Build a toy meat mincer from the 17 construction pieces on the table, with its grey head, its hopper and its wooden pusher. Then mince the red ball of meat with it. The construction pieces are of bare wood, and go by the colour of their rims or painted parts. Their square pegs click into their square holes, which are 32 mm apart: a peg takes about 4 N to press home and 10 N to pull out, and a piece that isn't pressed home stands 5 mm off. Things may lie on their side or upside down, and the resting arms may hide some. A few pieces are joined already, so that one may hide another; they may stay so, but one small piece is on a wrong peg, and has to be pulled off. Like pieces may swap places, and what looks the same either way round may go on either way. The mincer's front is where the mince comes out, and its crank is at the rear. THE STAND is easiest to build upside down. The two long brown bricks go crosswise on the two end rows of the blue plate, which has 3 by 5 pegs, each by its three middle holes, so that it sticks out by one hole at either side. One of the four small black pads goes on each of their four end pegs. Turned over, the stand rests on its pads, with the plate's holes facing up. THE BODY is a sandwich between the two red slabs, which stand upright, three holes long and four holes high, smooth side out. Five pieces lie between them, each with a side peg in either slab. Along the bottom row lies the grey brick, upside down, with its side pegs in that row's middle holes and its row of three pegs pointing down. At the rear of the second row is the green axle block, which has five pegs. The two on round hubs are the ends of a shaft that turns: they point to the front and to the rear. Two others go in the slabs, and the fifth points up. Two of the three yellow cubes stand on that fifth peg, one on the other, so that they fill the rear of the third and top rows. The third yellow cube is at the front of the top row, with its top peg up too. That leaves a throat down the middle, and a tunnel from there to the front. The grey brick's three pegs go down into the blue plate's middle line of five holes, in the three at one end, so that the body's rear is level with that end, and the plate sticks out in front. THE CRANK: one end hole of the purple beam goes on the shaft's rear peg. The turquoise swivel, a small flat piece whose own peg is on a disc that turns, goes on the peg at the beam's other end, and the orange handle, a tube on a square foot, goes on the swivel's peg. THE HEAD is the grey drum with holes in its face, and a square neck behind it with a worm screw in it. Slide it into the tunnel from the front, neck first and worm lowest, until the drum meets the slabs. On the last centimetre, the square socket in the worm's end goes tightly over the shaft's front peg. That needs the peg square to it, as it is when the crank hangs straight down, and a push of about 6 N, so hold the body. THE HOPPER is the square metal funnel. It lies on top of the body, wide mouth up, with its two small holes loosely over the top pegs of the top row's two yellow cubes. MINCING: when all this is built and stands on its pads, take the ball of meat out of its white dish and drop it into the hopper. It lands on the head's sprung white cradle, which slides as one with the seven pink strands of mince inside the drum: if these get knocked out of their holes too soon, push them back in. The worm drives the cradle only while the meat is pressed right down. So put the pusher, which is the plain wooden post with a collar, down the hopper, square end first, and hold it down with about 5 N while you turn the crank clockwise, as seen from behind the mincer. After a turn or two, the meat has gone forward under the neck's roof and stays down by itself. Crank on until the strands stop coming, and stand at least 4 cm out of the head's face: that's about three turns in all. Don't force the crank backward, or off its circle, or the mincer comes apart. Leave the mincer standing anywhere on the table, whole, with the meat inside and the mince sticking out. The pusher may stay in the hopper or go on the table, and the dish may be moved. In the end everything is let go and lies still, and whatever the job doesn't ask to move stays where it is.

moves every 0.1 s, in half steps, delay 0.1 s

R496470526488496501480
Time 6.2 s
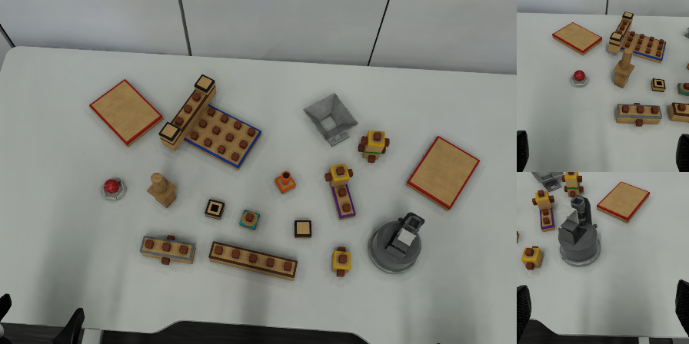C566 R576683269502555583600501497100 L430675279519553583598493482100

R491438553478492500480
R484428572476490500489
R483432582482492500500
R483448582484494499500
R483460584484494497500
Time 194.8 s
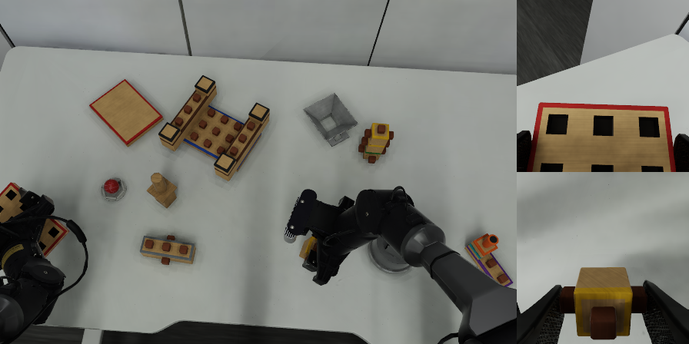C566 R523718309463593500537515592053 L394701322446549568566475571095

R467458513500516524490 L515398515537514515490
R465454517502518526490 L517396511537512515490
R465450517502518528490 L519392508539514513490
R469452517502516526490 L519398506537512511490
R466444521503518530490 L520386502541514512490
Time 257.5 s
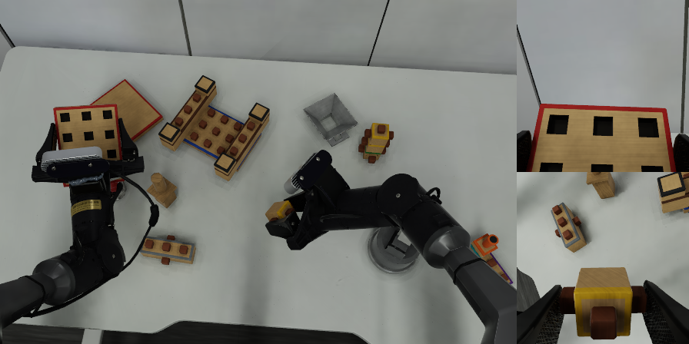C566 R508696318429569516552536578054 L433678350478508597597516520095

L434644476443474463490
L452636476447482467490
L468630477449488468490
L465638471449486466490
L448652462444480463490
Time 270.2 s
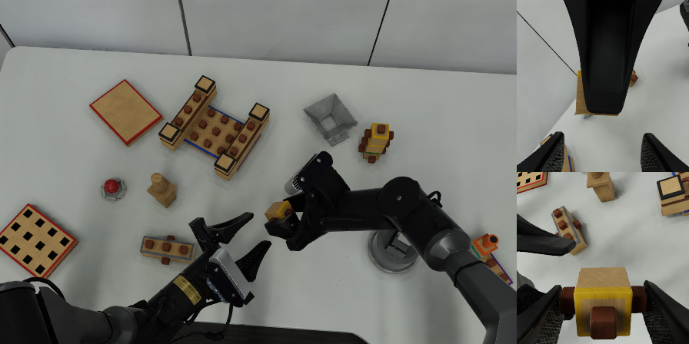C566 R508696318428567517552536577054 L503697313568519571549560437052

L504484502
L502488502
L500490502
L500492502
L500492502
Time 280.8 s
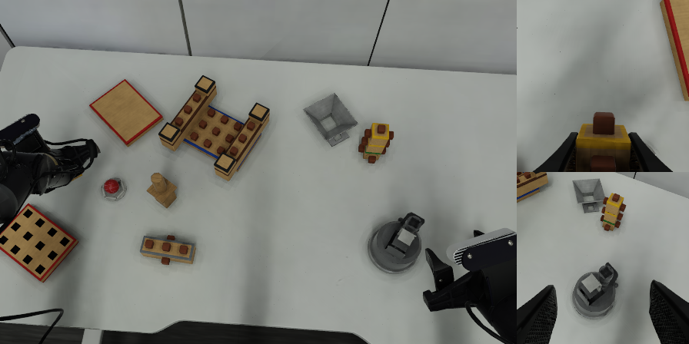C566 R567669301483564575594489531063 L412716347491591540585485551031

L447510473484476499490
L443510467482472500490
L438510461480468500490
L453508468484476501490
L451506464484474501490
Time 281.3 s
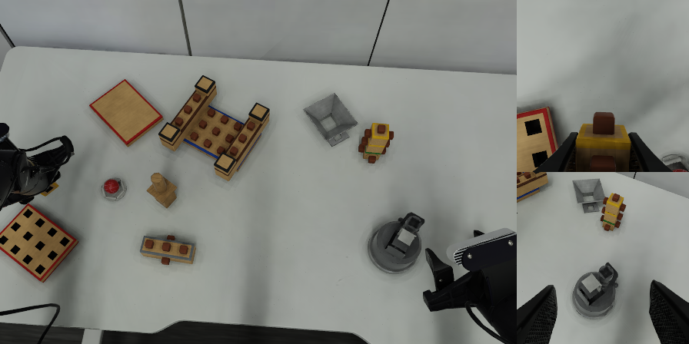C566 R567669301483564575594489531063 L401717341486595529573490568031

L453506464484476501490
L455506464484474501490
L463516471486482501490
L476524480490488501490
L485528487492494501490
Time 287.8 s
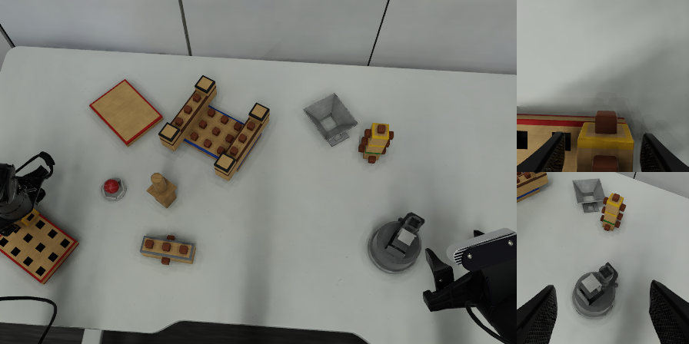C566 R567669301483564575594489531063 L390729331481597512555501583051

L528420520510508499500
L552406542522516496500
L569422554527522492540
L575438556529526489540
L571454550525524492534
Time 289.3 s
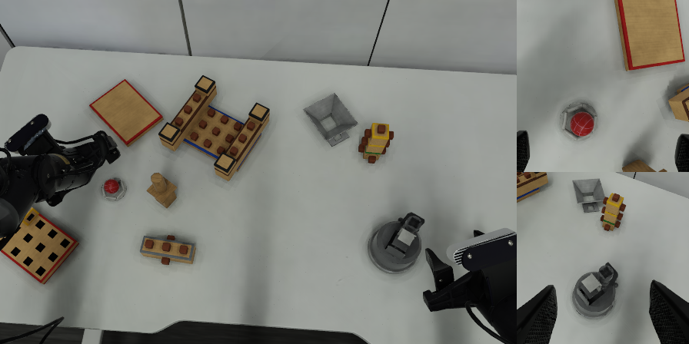C566 R567669301483564575594489531063 L431706346510587548581464547099

L587462508527522492500
L587460506527522490500
L586460500527522490500
L586458496529522491500
L586458492529520491500
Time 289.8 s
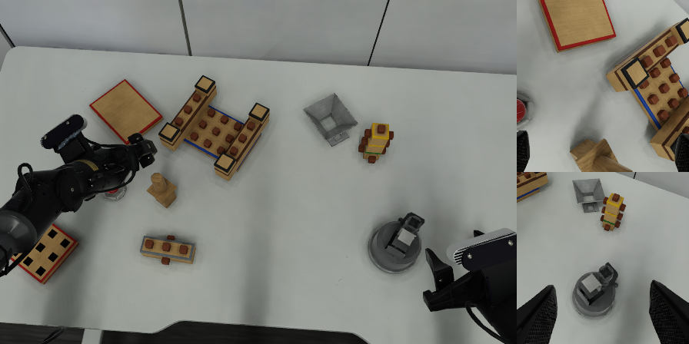C566 R567669301483564575594489531063 L449701346524578557584454528099

L583460483527520492500
L582464475527520492500
L582466469526520494500
L555472481520512494500
L534466495524504496500
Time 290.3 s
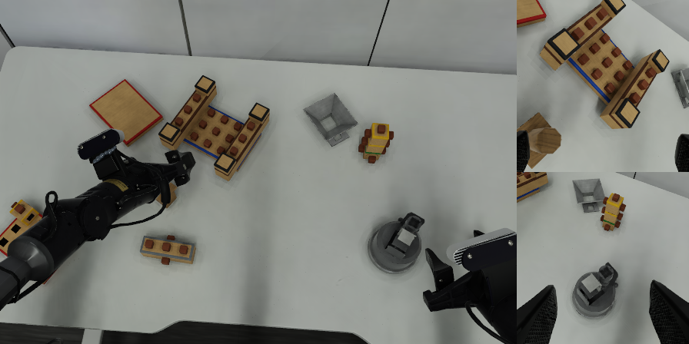C566 R567669301483564575594489531063 L464697340535569563585448510099

L522460504528500498500
L532470481528504500500
L542482458522510504500
L545492444519512506500
L526506435515508513500
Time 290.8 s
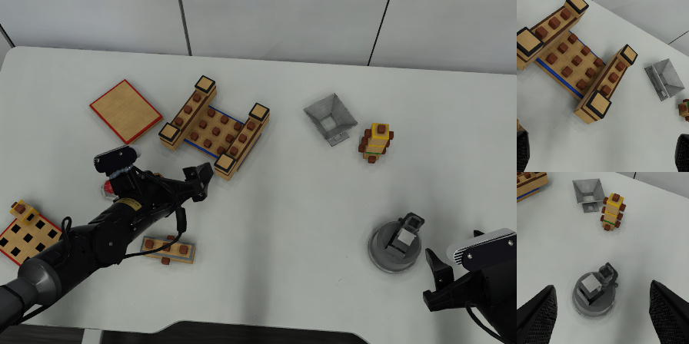C566 R567669301483564575594489531063 L472694335540561569585447497099

L510516431516506519500
L498522434516504523500
L483532439512502527500
L471536444511502531500
L466534455508500527500
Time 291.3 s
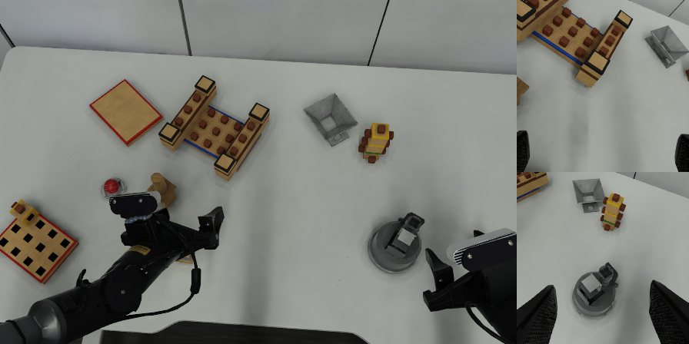C566 R567669301483564575594489531063 L474700320536561570591461488099

L458538460505500530500
L454544462503500532500
L461536469501502530500
L458540474499500530500
L458540478498502528500
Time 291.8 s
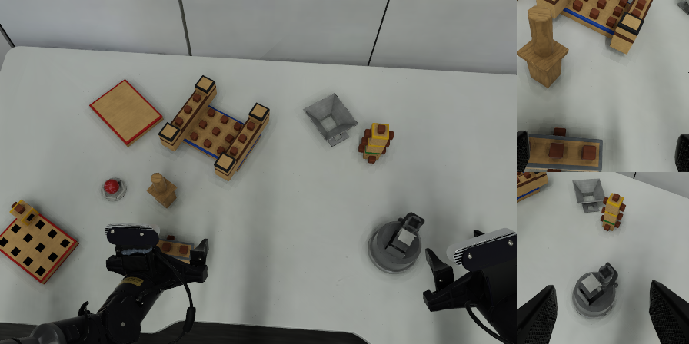C566 R567669301483564575594489531063 L467710311523568570597482486099

L458540478498500528500
L469530485500500522500
L480526496501500514500
L484524505501500510500
L491524509503500506500
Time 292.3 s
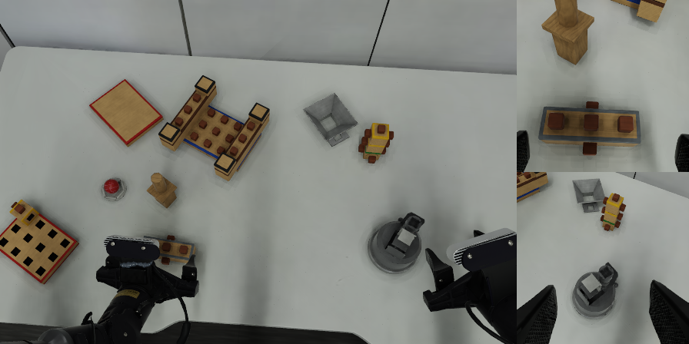C566 R567669301483564575594489531063 L461717307515572568599495484099

L493518511
L495516508502498504500
L493514511
L493514511
L493512511502498502500
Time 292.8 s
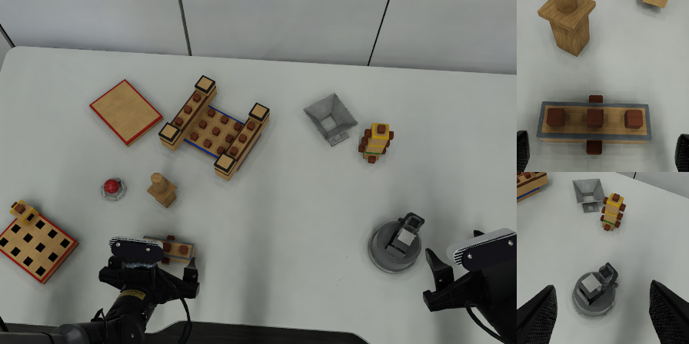C566 R567669301483564575594489531063 L461721308513573567599497484099

L493506509
L495502507
L494500505
L494498505
L494498505
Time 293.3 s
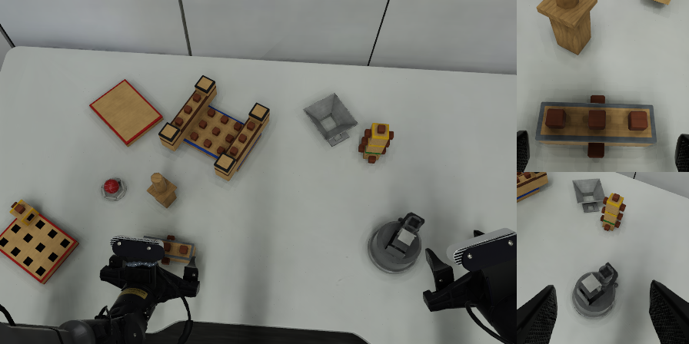C566 R567669301483564575594489531063 L461723309513573567599497484099

L494498505
L496498504
L498498504
hold
hold
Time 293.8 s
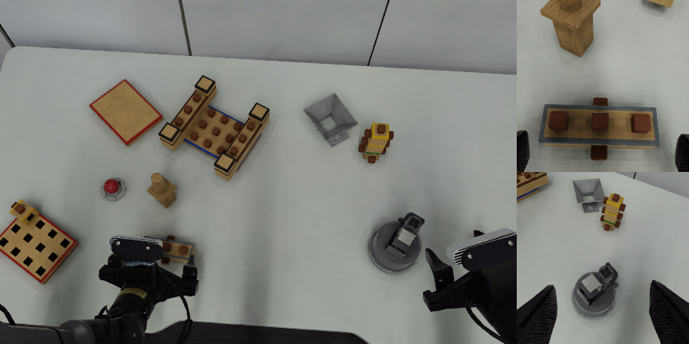C566 R567669301483564575594489531063 L460723309512572568599498485099

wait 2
L498504502502500500500
L499510506
L499510506
L500506504
hold
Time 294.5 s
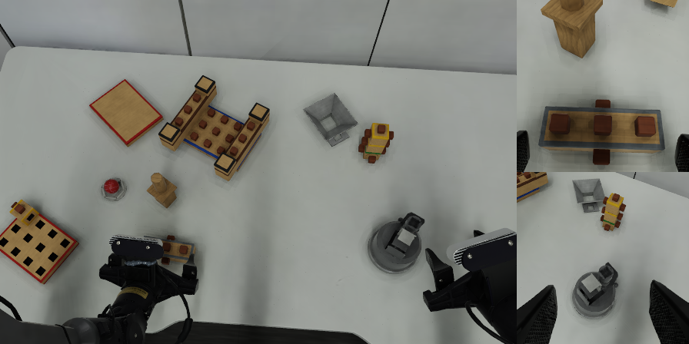C566 R567669301483564575594489531063 L460724310512572569599498485099

hold
hold
L501512506
L501522512
L503526516
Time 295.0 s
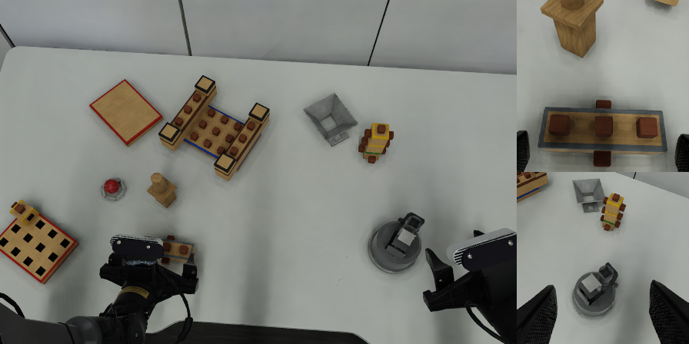C566 R567669301483564575594489531063 L460725311511572569599499485099

L505524516
L505520514
L507512509
L507508509
L509508511
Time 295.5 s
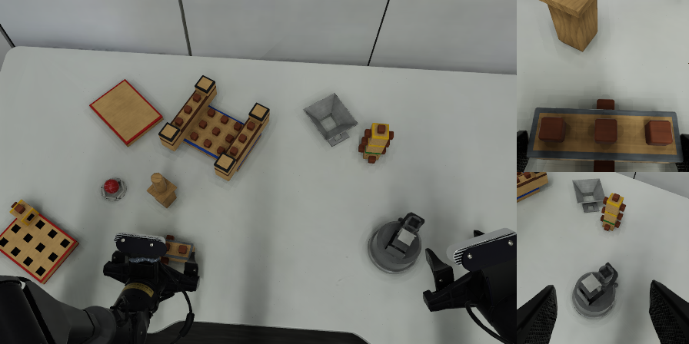C566 R567669301483564575594489531063 L459730312511572568599499485099

L509510513
L509510515
L509506513
L511500511
L511496509
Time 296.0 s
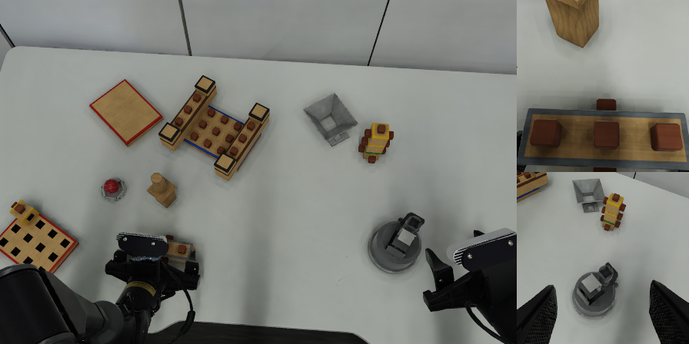C566 R567669301483564575594489531063 L459733314511573568599500485099

L509496507
L509496507
L509496507
L507496505
L502498504
hold
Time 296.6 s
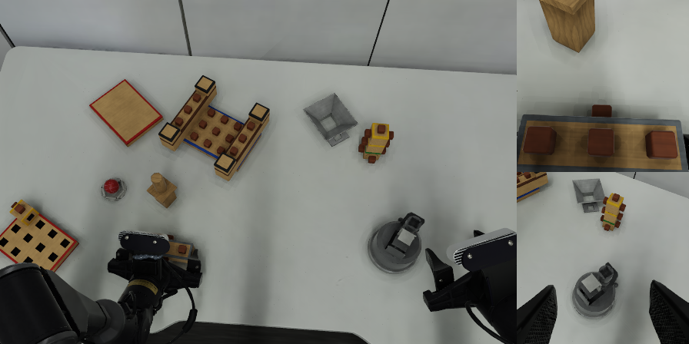C566 R567669301483564575594489531063 L460732314512572569599499485099

hold
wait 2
L502500500502500500460
L502500500502500500460
L500500500502500500460
L500500498500500500460
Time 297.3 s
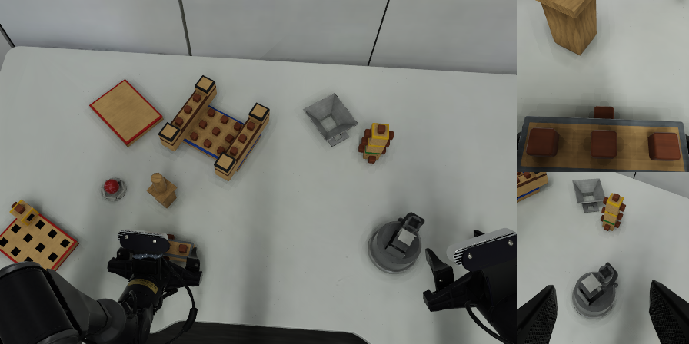C566 R567669301483564575594489531063 L460732315511571569599498485095

L500500498500500500460
hold
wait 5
R495498529505502506517 L500486500
R489496559507504511517 L500472500
R485494584511504515509 L500462498
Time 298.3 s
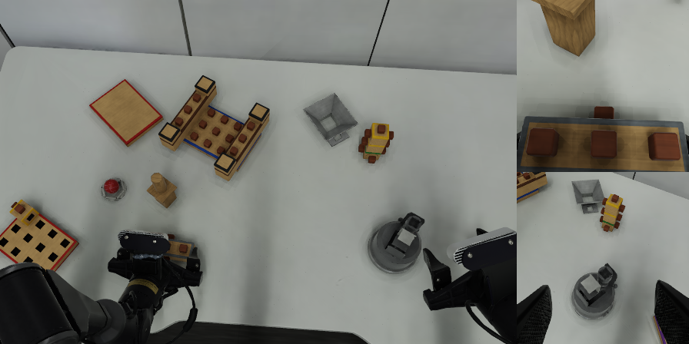C566 R567669302483563575595489531075 L460731315512571570599498485095

R486494568509504513500 L500470498
R486494571511506513500 L514470499498508498490
R483496580511506513500 L528464500500516496490
R482498594511508515500 L536456501500520496490
R486494569509508513500 L528468502500516498490
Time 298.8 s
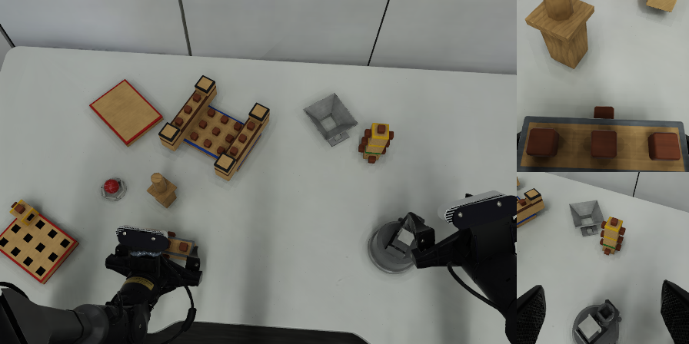C566 R564671318480558579596496527079 L463724314517571569598497479095

R486500569509510513500 L528472502500518498490
R485508576509512513500 L530474501502520496490
R484514590509514513500 L536470501502526496490
R488508567509510509500 L532476501502522498490
R488516563507512509500 L530476501502524500490
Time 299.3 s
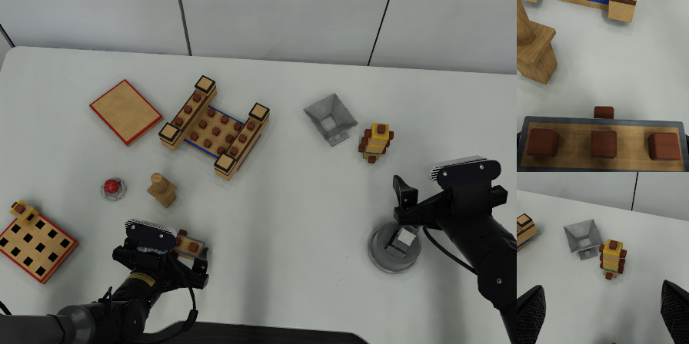C566 R562675332482555582598502521079 L469720314527571566594496466095

R484528566505512510500 L530476499504524500490
R481538576505514510500 L534472497504528500490
R487526555505512508500 L526476500504522500490
R496510551510514503500 L526474498506528503490
R504498550516516499500 L528470496507534507490
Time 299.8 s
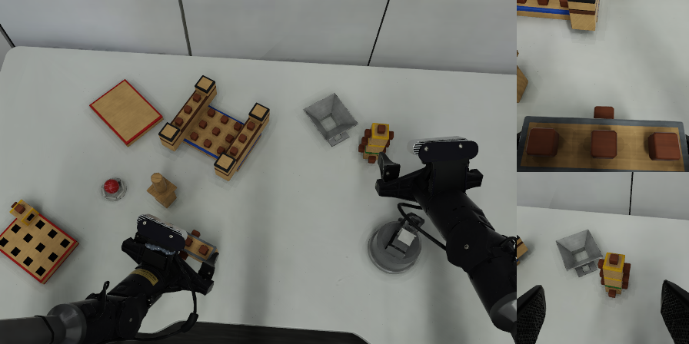C566 R560682341485553583599506514079 L473717312535570562588497454095

R499520558512516499500 L528470494509536509490
R493542559506516499500 L523474492507536511490
R487552553502516502500 L518478494507530511490
R486560551504518500500 L512480495507528513490
R490564549506522497500 L508482495509528513490
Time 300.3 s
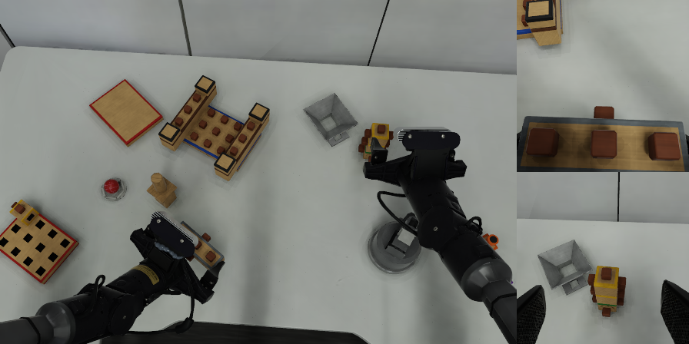C566 R559690351494551586600505504079 L477714310544571555576504435095

R494562547506522495500 L504484496507528513490
R498562546506518495500 L500486498507526515490
R500564550506514495500 L498488498508526517490
R500560548506512495500 L496490500507522515490
R497534534506506497500 L490488503512524519490
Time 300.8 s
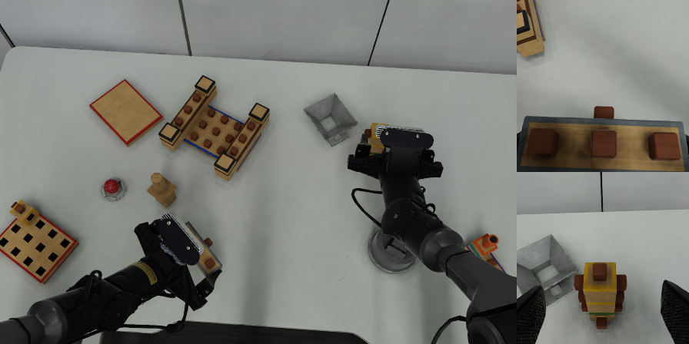C566 R559705359507550586600501492079 L477713308546574550562514423095

R496510518506502497500 L487486507516528523490
R495496510506500499500 L480500496506526526490
R495492508 L473514484496522528490
R493494509 L465516487497522532490
R495496507 L462510497505524534490
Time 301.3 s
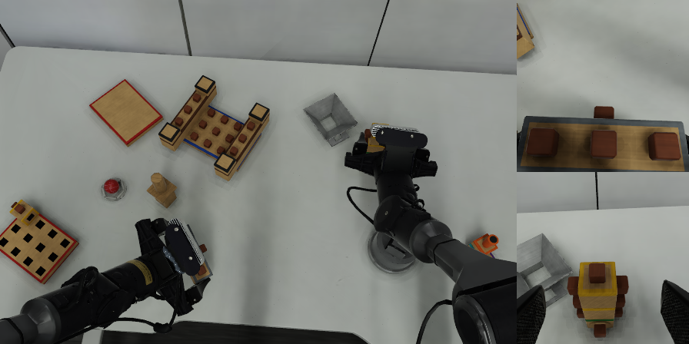C566 R559708362509549586599501490079 L473715306541580544545524414095

R495496507 L456506506509526535490
R496498504 L450508506509524537490
L444510507506522540490
L438512505504520540490
L434512506504520540490
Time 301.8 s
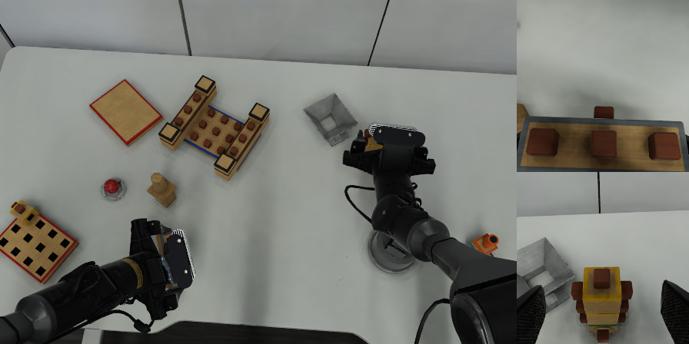C566 R559708363509548587599501490079 L463719305526588540519536409095

L432512506504520542490
L428512506502520544490
L424512505500518544490
L420510505500516544490
L418510505498516546490
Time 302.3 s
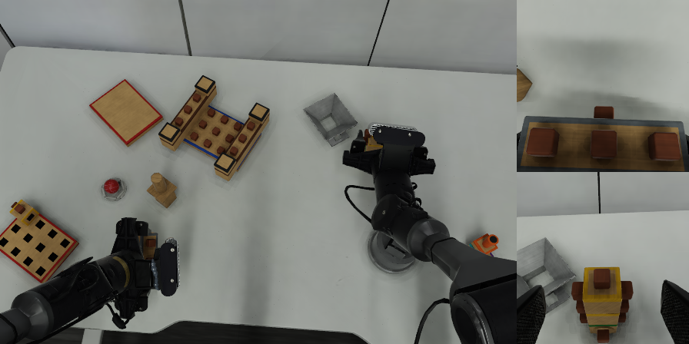C566 R559708363509548587599501490079 L450722306507592538497539408095

L416510503498516548490
L412510502496516549490
L410506502494514549490
L410506500494514549490
L410502500492514551490
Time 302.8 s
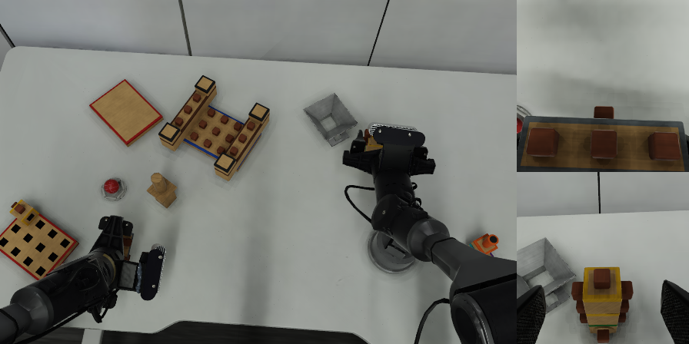C566 R559708363509548587599501490079 L437723307487591538477535409095

L408498500492514551490
L408494500492514551490
L410490500492514551490
L412486502492514551490
L414482504492514551490
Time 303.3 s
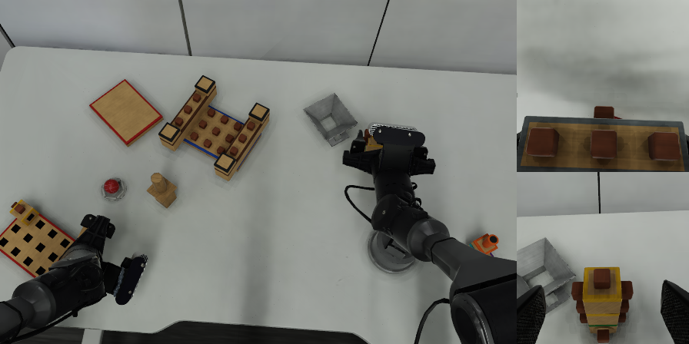C566 R559708363509548587599501490079 L422723308465585538459523412095

L418480505492514551490
L424478505494512547490
L438480503495510539490
L454496500496506528490
L466510499496502520490
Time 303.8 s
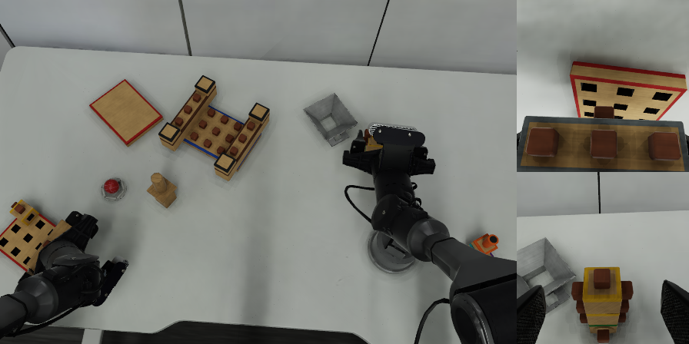C566 R559708363509548587599501490079 L411720310448575541446508416095

L472516496497500514490
L476514498499498512490
L480514498499498510490
L482514498499498508490
L484514497499500508490
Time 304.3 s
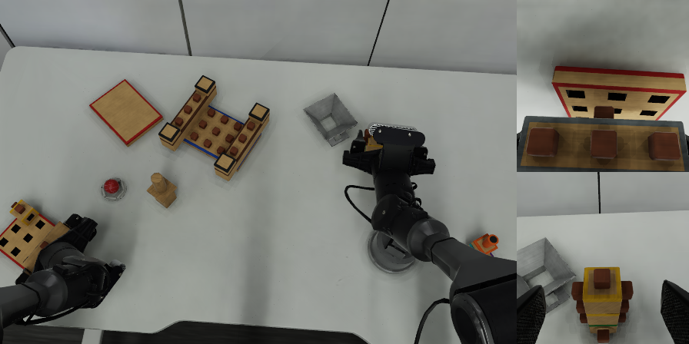C566 R559708363509548587599501490079 L408724310444573540445504417095

L484512497501500508490
L484506497501500508490
L486500497501498506490
L488496497499498506490
L486496495499498506490
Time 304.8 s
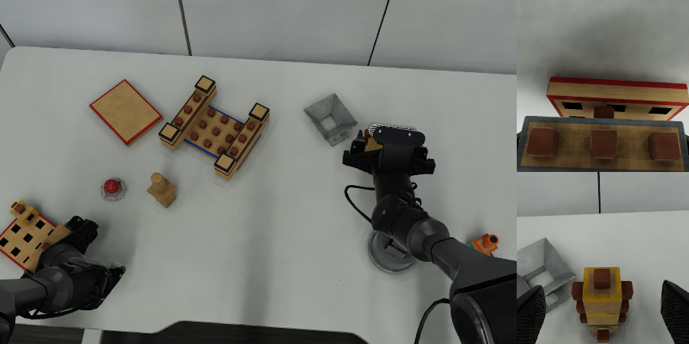C566 R559708363509548587599501490079 L408726311444572541444503417095

L486496495499498506490
L488496495501498506490
L488496497
L490496497
L492496499
L496498498
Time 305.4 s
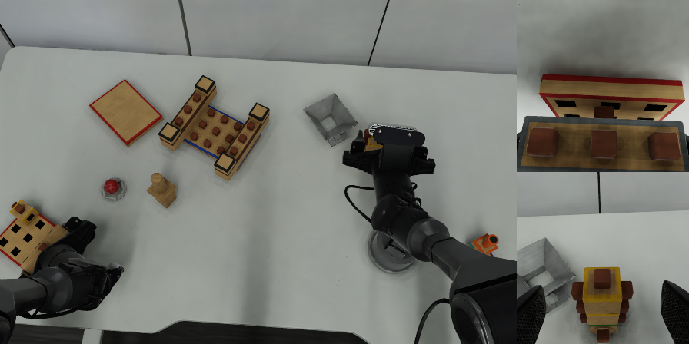C566 R559708363509548587599501490079 L406726310442571540444502417095

hold
hold
hold
hold
R501512508 L500506498496500500490
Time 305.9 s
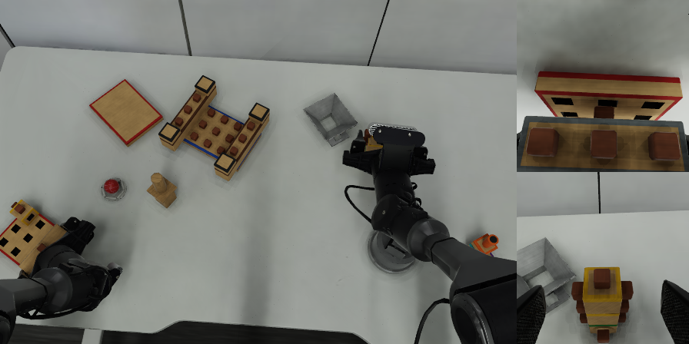C566 R559708363509548587599501490079 L406725310442570540445502417095

R504524518 L497510494492500503490
R503520516 L498510496494500503490
R503518516 L500508496
R508516517 L500506498496500500490
R510518519 L500506498
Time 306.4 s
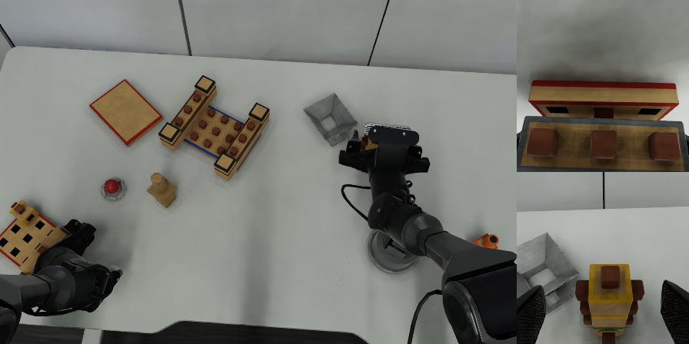C566 R557712365507549587600501491079 L406727309441571538445499417095

R511512513 L500504498
R511510509
R509510511
R509510513
R509512513
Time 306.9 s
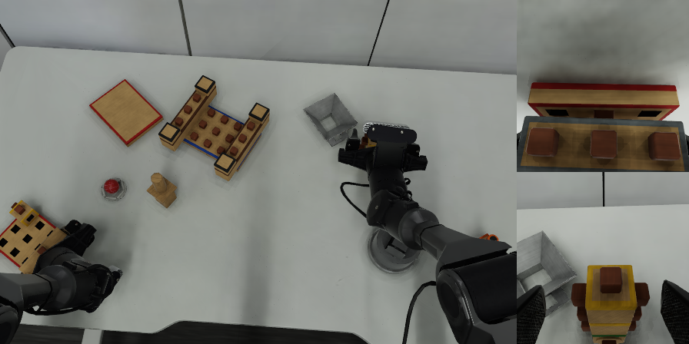C566 R558715368507549587600501491079 L405727309440571538445498417095

R511512511
R511508509
R510502505
R508498503
R508498501
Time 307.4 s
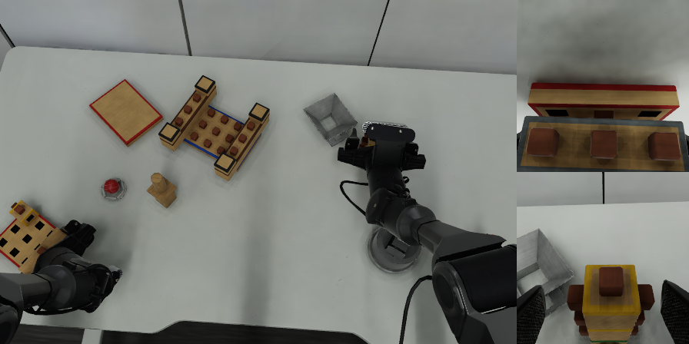C566 R558717369508549587600501491079 L405727309440571538445498417095

R508498501502502500460
R508498501500502500460
R508498501500502500460
R504500500500500500460
R502500500500500500460
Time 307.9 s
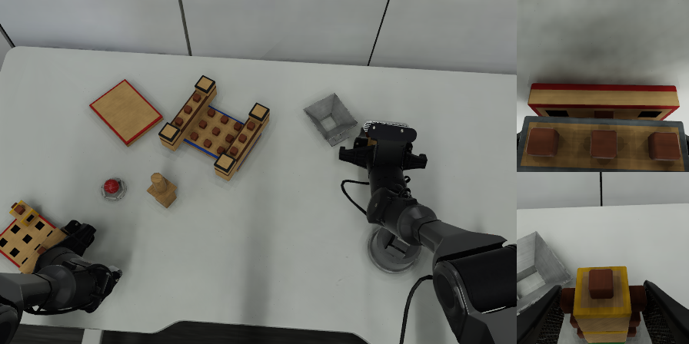C566 R559717369508548587600501490054 L405727309441571538444498417095

R500500500500500500460
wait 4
L502506498
L503514494500500496490
L503512494
L505516492
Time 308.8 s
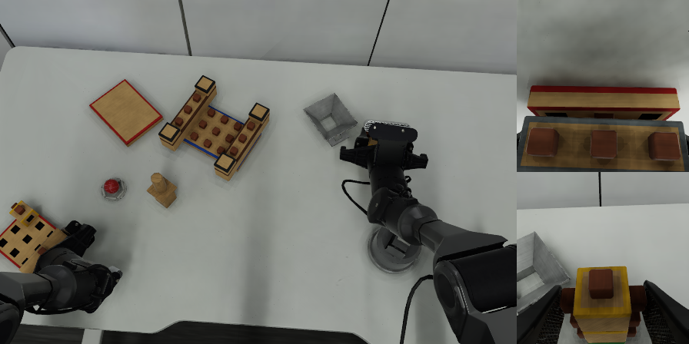C566 R559717369508548587600501490053 L405728309441571538444498417095

L507520489497500494490
L507522489497500492490
L509524489497502490490
L511526487495502490490
L511528485495502490490
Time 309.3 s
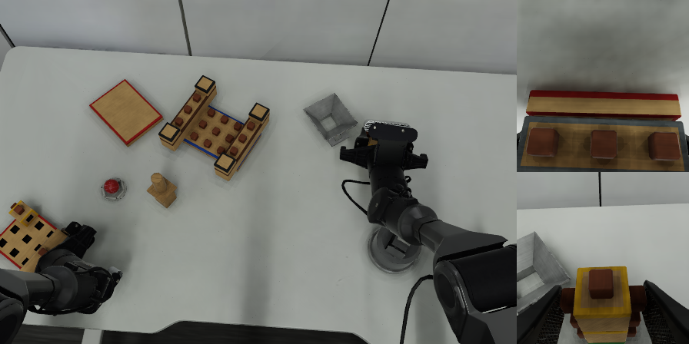C566 R559717369508548587600501490053 L405729309441571539444500417095

L511524487495502492490
L511524487493502493490
L511524487493500491490
L513524487493500491490
L513524487491500491490
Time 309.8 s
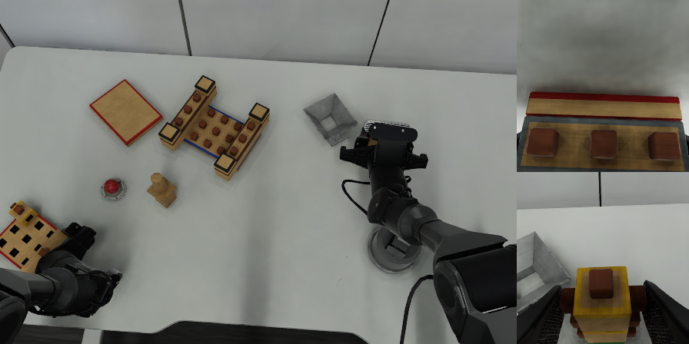C566 R559717369508548587600501490053 L405729309441570541444501417095

L513524487491498491490
L511524487491500491490
L511524485491500491490
R502482500 L503508494498500496490
R500462500 L496492504502500502490
R488438505502498504490 L496494504502500502514
R479416514505496508490 L500498502500500500505
R477418516507496509490
R453418518505488514490 L500476500
R434418520506482518490 L502452500
